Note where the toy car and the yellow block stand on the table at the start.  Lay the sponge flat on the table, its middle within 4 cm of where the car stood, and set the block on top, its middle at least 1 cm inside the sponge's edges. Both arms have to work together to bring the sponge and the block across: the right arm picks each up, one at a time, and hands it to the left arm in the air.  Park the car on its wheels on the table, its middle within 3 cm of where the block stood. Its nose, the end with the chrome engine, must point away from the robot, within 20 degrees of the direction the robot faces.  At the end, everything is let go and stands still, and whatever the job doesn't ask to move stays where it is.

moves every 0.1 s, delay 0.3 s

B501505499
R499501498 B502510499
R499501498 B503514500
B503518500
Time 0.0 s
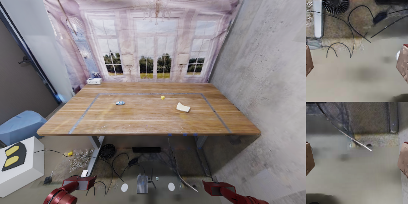C537 R603714306499586550600501500074e607640198 L400711309499586551600502499074e395640201 E500536

B504519500
B504519500
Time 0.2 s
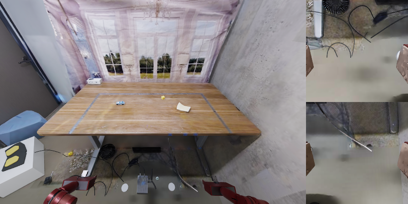C537 R603714306499586550600501500074e607640198 L400711309499586551600502499074e395640201 E500536

B504519500
B504519500
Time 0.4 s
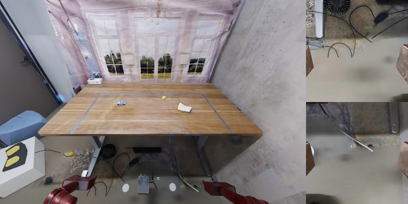C537 R603714306499586550600501500074e607640198 L400711309499586551600502499074e395640201 E500536

B504519500
B504519500
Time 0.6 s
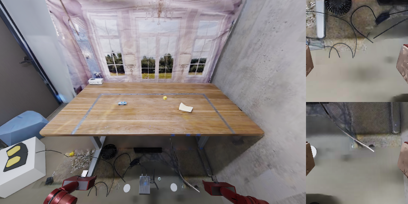C537 R603714306499586550600501500074e607640198 L400711309499586551600502499074e395640201 E500536

B504519500
B504519500
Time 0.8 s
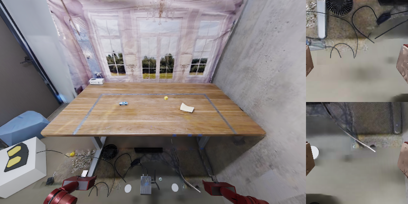C537 R603714306499586550600501500074e607640198 L400711309499586551600502499074e395640201 E500536

B504519500
B504518500
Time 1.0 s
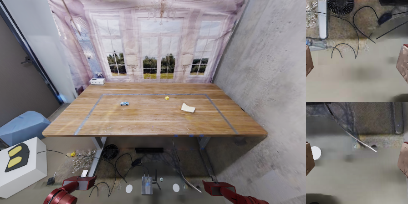C537 R603714306499586550600501500074e607640198 L400711309499586551600502499074e395640201 E500536

B504518500
B503518500
